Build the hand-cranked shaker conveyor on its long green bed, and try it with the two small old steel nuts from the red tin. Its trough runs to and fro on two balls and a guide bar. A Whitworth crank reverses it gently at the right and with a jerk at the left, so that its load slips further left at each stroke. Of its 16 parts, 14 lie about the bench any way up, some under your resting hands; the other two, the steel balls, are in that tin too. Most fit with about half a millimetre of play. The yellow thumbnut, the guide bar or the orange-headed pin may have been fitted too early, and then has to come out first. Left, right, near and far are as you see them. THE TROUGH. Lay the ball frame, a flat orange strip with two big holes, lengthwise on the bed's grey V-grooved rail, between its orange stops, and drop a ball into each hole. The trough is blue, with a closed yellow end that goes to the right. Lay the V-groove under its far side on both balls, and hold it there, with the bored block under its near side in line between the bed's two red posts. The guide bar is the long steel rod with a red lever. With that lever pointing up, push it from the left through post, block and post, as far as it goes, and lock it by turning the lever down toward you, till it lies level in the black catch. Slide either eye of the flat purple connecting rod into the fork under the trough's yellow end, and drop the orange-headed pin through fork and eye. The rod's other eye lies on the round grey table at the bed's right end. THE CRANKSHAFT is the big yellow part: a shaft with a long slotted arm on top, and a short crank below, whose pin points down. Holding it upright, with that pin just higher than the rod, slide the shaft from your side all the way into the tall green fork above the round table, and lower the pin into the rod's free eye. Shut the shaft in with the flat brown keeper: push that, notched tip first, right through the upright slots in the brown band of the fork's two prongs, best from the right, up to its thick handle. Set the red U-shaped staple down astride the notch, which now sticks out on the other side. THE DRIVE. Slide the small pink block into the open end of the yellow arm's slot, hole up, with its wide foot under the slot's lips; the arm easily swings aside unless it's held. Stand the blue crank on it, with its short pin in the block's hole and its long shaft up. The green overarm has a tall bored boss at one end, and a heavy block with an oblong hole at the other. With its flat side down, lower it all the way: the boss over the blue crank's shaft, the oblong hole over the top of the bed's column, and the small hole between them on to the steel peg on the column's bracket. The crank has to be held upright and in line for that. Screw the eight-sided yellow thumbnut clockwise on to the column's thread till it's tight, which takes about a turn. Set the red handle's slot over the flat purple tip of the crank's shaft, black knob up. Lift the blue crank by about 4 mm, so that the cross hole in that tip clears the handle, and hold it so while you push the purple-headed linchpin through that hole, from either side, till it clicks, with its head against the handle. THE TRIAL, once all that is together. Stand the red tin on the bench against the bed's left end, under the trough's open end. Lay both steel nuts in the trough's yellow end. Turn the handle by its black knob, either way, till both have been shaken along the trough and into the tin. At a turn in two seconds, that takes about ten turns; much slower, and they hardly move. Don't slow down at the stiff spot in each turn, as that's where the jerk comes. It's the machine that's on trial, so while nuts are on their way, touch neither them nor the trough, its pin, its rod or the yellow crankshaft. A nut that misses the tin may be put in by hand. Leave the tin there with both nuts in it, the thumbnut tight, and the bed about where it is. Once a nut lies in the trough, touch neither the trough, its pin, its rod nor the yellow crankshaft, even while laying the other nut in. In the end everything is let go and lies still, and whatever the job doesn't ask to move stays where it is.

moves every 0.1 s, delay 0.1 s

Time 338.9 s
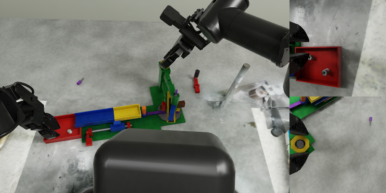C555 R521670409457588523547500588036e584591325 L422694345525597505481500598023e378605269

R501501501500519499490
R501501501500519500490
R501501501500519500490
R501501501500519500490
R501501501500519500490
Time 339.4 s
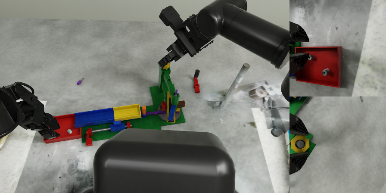C555 R521670410470588538577499564036e586594325 L422694345525597505481500598023e378605269

R501501501500520500490
R501501501500520500490
R501501501500519501490
R501501501500519501490
R501501500500519500490
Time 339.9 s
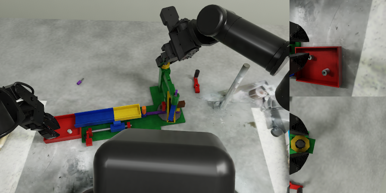C555 R522670410484588545593499536036e586599326 L422694345525597505481500598023e378605269

R501501500500519500490
R501501500500519500490
R501502501500519500490
R501502501501520500490
R501501500501520500490
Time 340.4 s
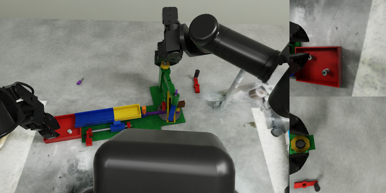C555 R522670410502588548600499498036e584605326 L422694345525597505481500598023e378605269

R501501500500520500490
R501501500500519500490
R501501500500519500490
R501501500500512500490
R501501501500504500490e496495501
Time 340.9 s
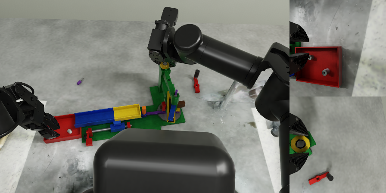C555 R523670410516587546595499469036e579609327 L422694345525597505481500598023e378605269

Re499493501
hold
hold
hold
hold
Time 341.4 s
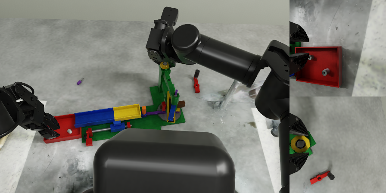C555 R523670410517587546594499467036e578608327 L422694345525597505481500598023e378605269

R501501501500500500515
R501501501500500500515
R501500500500500500512
R500499500500500500505
hold
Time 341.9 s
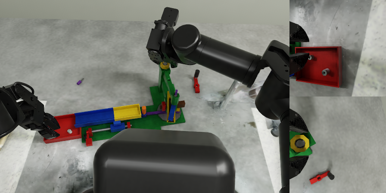C555 R523671410517587546594499467048e579608327 L422694345525597505481500598023e378605269

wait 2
R499499500500492500500
R498499500500484500500
R502498501500482499500
R502498501501481499500
R502499501501481500500
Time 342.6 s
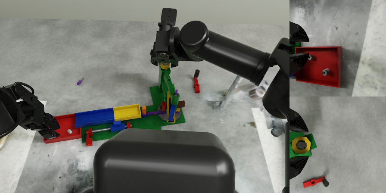C555 R521671410505587548600499493049e583605326 L422694345525597505481500598023e378605269

R503499501500481500500e510485498
R502498501500481500500e506484499
R505497503501482499500
R504498502501482499500
R503499502500482499500
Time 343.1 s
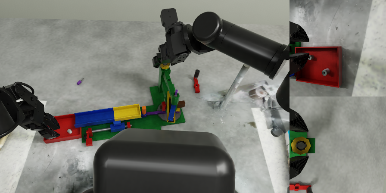C555 R521671410487587547596499528049e586599326 L422694345525597505481500598023e378605269

R503498502500482499500
R502498502500482499500
R501498501500481500500
R501498500500481500500
R503499500501482499500
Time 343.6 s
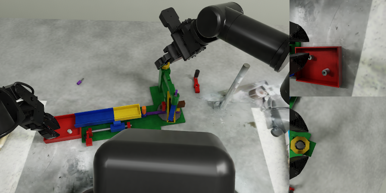C555 R521671410473587540582500557049e586595325 L422694345525597505481500598023e378605269

R503499501501482499500
R501500500500481500500
R501499500500481500500
R501500500500481499500
R502500501500481499500
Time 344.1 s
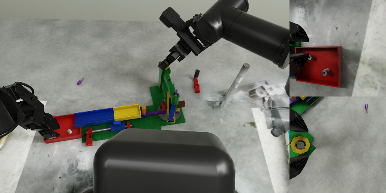C555 R521671409460587528557500582049e586591325 L422694345525597505481500598023e378605269

R502500501501482500500
R503500501501482500500
R503500501500490499475
R502501502500498499475
R500500501500500500480
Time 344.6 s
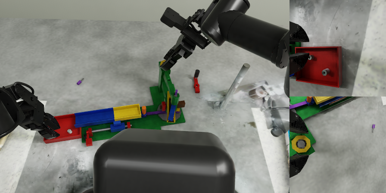C555 R521671409454587517534499594040e584591325 L422694345525597505481500598023e378605269

R500499500500500500488
R500500500500500500488
R500500500500500500488
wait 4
R500500500500508500490
R500500500500516500490
R500500500501519499490
R501500501500519500490
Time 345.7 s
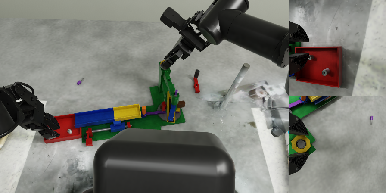C555 R521671409458588524548499588036e585591325 L422694345525597505481500598023e378605269

R500500501500519500490
R501500501500519500490
R501500501501519500490
R501500501501519501490
R501501501500519501490
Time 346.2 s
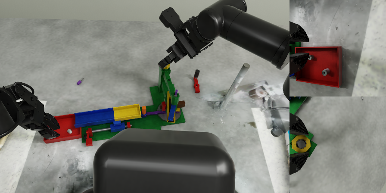C555 R521671409470588537576498565036e586593325 L422694345525597505481500598023e378605269

R501501501500519501490
R501501501500519500490
R501501501500519500490
R501501501500519500490
R501501501500519500490
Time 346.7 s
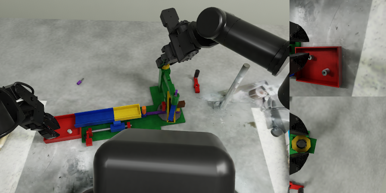C555 R522671410484588545594499535036e587599326 L422694345525597505481500598023e378605269

R501501501501519500490
R501501501501520500490
R501501501500520501490
R501501501500519500490
R501501501501519500490
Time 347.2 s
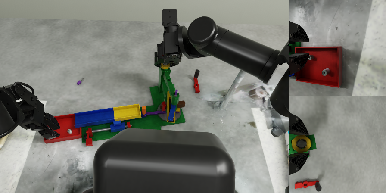C555 R522671410501588548600499500036e585604326 L422694345525597505481500598023e378605269

R501501501501520500490
R501501500500520500490
R501501501500520500490
R501501501500511501490
R501501501500503501490e499496501
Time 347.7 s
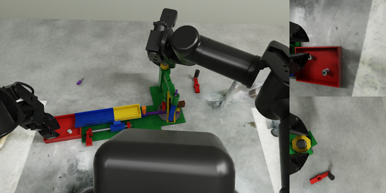C555 R522671410518587545594498466036e578608327 L422694345525597505481500598023e378605269

Re501495500
hold
hold
hold
R501500501501500500514
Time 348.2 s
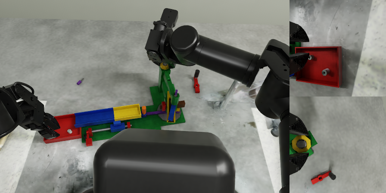C555 R523671410517588545594499466036e578607327 L422694345525597505481500598023e378605269

R501500501501500500514
R501500500500500500512
R500500499500500500505
hold
hold
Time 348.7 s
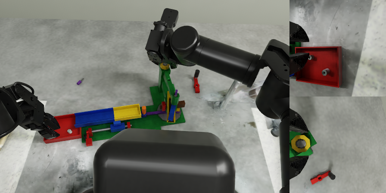C555 R523671410517587546594499466049e579607327 L422694345525597505481500598023e378605269

hold
hold
R499501500499492500500
R499501500499483500500
R502498501500481500500
R503497502501482499500
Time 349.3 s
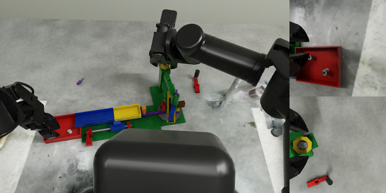C555 R522672410510588547598499481049e581606327 L422694345525597505481500598023e378605269

R501498501501481499500
R501498501500481500500e509485498
R503498502500482500500
R504497503501482499500
R503498502500481499500
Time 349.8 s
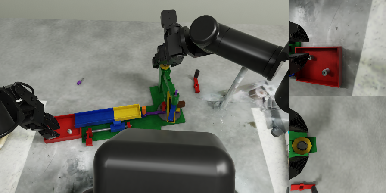C555 R521672409493588548599499517049e586600326 L422694345525597505481500598023e378605269

R503498502500481500500
R503497502500482500500
R503498501500482499500
R502497502501482499500
R501497501500481500500
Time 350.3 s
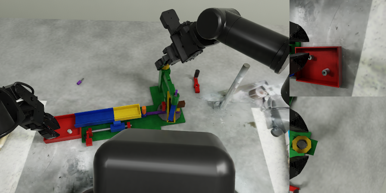C555 R521672409475588542585499553049e587595325 L422694345525597505481500598023e378605269

R501498500500481500500
R502498501500482499500
R500499500500481499500
R500498501501481500500
R502499501501482500500
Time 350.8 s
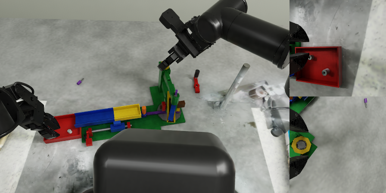C555 R521672409462587530561499580049e586591325 L422694345525597505481500598023e378605269

R503500500500482499500
R502500501500481499500
R501499502500481500500
R502500502500490500475
R503500502500498499475
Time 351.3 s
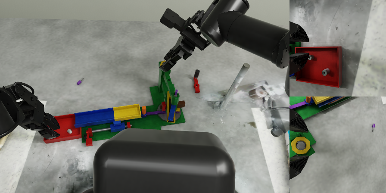C555 R521671409455587517535499594046e584591325 L422694345525597505481500598023e378605269

R500500500500500500481
R500500500500500500489
R500500500500500500489
R500500500500500500489
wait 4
R500500500500508500490
R500500500500516500490
R500500500501519499490
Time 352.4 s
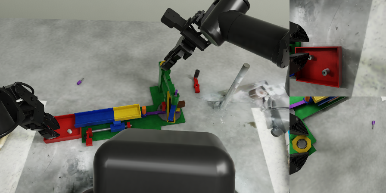C555 R521672409457587522545500589036e585591325 L422694345525597505481500598023e378605269

R500500500501519499490
R500500500500519500490
R500500500500519501490
R500500501500519501490
R500500501500519500490
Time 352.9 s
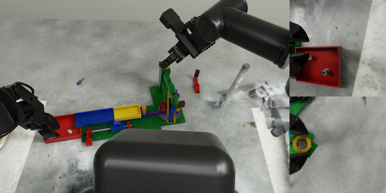C555 R522672409467588535571499570036e587592325 L422694345525597505481500598023e378605269

R500500501500519500490
R500500501500519501490
R500501501500519501490
R500501501500519500490
R500501501500519500490
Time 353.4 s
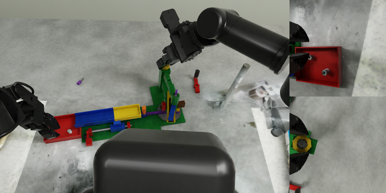C555 R522672409481588544591499541036e587597325 L422694345525597505481500598023e378605269

R500501501501519500490
R500500501501519501490
R500500500500519501490
R500501501500519500490
R500501501500519500490
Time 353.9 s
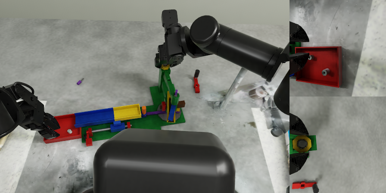C555 R522672409498588548600499507036e586602326 L422694345525597505481500598023e378605269

R500501501500520500490
R501501501501520500490
R500500500500500500490
R500500500500500500490
R501499500500504500490
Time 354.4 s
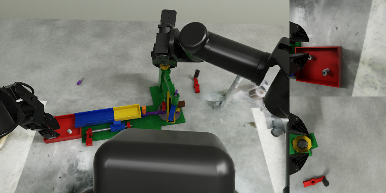C555 R522672409509588547599498486037e582606327 L422694345525597505481500598023e378605269

R501499500501503500490
hold
hold
hold
hold
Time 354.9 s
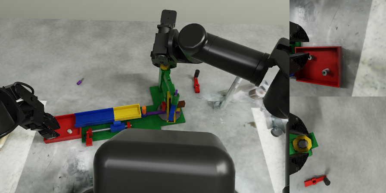C555 R522672409510587548599498483036e582606327 L422694345525597505481500598023e378605269

R501499501500501500518
R501499501500501500518
R500499501500500500515
R500500500500500500506
hold
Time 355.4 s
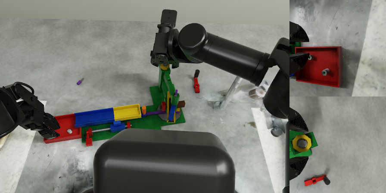C555 R523672409510587548598498483052e582606327 L422694345525597505481500598023e378605269

hold
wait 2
R499491494
R498481489
R496466491
R497456494
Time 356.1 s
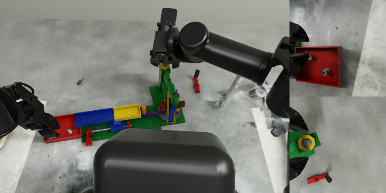C555 R522667406511588547598497482053e583604326 L422694345525597505481500598023e378605269

R498452498e502464498
R499453501e500460497
R503469504
R502488503
hold
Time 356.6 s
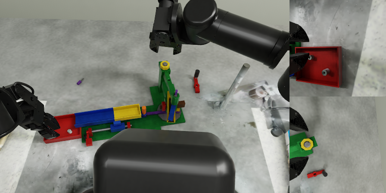C555 R521649405510587548598498483053e585592325 L422694345525597505481500598023e378605269

hold
hold
R511503506501500500500e507501498
R536512520505501501500e524505494
R570524532509502500500e545509487
R593537530509502499500e557513479
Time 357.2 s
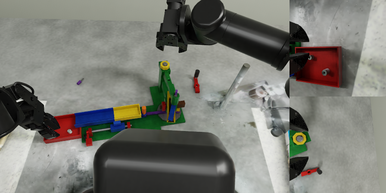C555 R531652411509584553598500483053e590593323 L422694345525597505481500598023e378605269

R597541518507500498500e557514473
R584539505505499498500e549512473
R554528498e531508480
R521514496e512504492
R502503498
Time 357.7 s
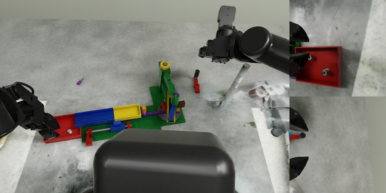C555 R568667417511578561598500482053e612598313 L422694345525597505481500598023e378605269

R498501499
hold
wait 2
R499513498501498499500e502505499
R500541494503496498500e504519497
R497574483504493498500e508533493
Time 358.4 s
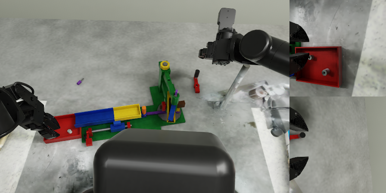C555 R568670418511576564599499485053e613600312 L422694345525597505481500598023e378605269

R488590469504490499500e509541490
R480582460503488501500e508538488
R482556466501491502500e506526490
R493526482500497501500e503511495
R498506496
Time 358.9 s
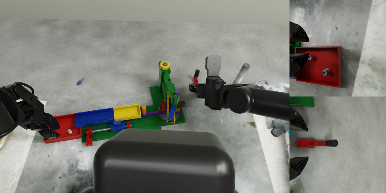C555 R562702406500571570600500500053e616614308 L422694345525597505481500598023e378605269

hold
hold
hold
hold
R500502506500500500489
R500504511500500500489
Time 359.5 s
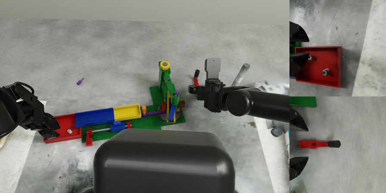C555 R561703405500571570600500500052e615615308 L422694345525597505481500598023e378605269

R501506514500500500491
R501506511
R501507510
R500509511
R500510512
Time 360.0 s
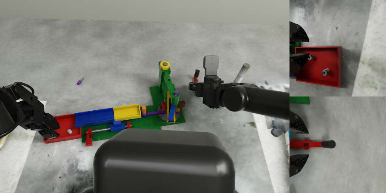C555 R561705411500571570600500501042e612616311 L422694345525597505481500598023e378605269

R501508509
R501508508
R501510509
R501508505500500500470
R502504501500500500470
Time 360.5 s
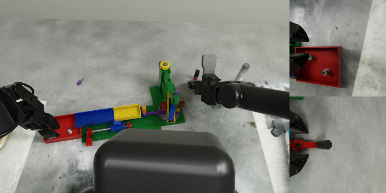C555 R561709416500571571600500501039e608618313 L422694345525597505481500598023e378605269

R501502500500500500477
R501501500500500500489
R502501500499500500489
R501501500499500500489
R501491500
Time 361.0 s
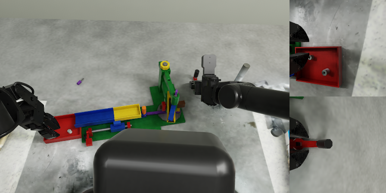C555 R561709416499571570600500501024e608618313 L422694345525597505481500598023e378605269

R501481500
R500464502
R498453503
R498446504
R498445503
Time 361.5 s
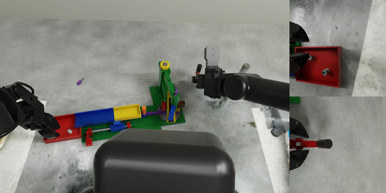C555 R562697415500572569600499500024e611612312 L422694345525597505481500598023e378605269

R498447504
R497451503
R498469503
R498486503
R499497500
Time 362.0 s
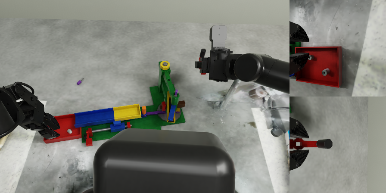C555 R561678416500571570600500501024e614603311 L422694345525597505481500598023e378605269

R499498500
R499498500
R499498500
R499498500
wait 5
R493494500501500501490e499498501
R473479498503500504490e495491504
R448460493505499507490e489480508
R429447483505498508490e483470511
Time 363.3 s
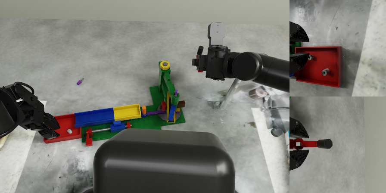C555 R555672416498570572600504499024e613600311 L422694345525597505481500598023e378605269

R425442470504499508490e479461510
R432446457502501506490e476454507
R448457446499503502490e475450503
R468470440497506498490e474448498
R490481440496508494490e475449493
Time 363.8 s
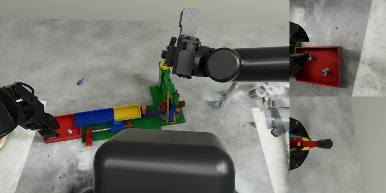C555 R524648397495568573599515494024e603580315 L422694345525597505481500598023e378605269

R509490444497509492490e477454489
R521494453498510491490e481461487
R524498464498509491490e484471489
R516498479499506494490e489482493
R507499492500502497490e495493497
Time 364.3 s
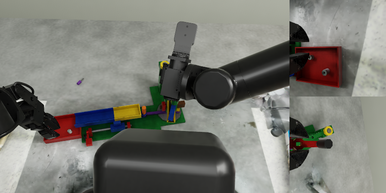C555 R529645373515572567597501476024e593561311 L422694345525597505481500598023e378605269

hold
hold
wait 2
R500505500
R500509500
R500512499
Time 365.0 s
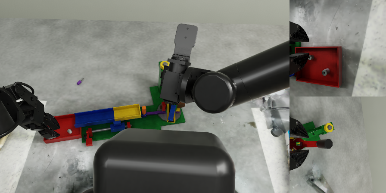C555 R530645372517572568597500475024e592560310 L422694345525597505481500598023e378605269

R500512499
R500508499
R500508499
R499508500
R499509499
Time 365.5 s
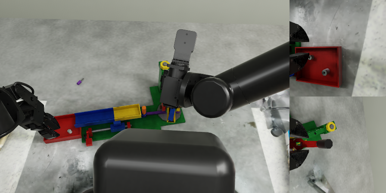C555 R531649372517572568597500475024e591561312 L422694345525597505481500598023e378605269

R499507499
R499507500
R500507500
R500506500
R500505500
